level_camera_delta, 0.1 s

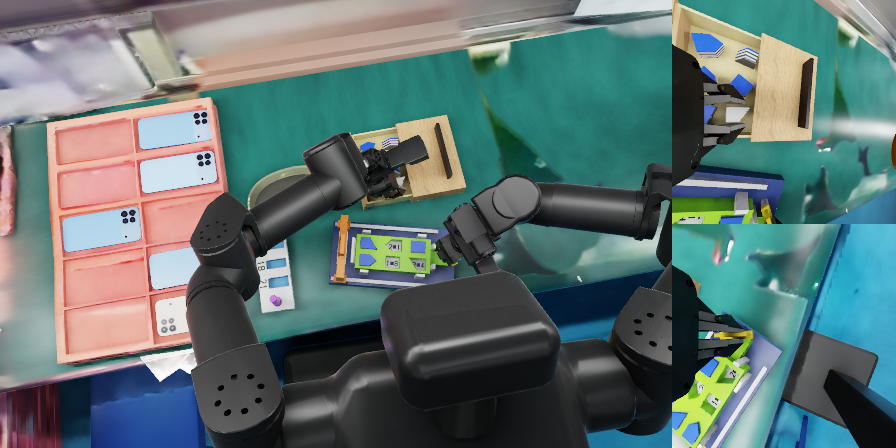R 248 1117 229, 0 100 1, -88 0 -48, 11. L 139 1140 399, 48 87 14, 28 0 -96, 32. Camera 1175, 0 97 26, 100 0 0

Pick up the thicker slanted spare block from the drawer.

R494501492499531500499 L500500500500500500499
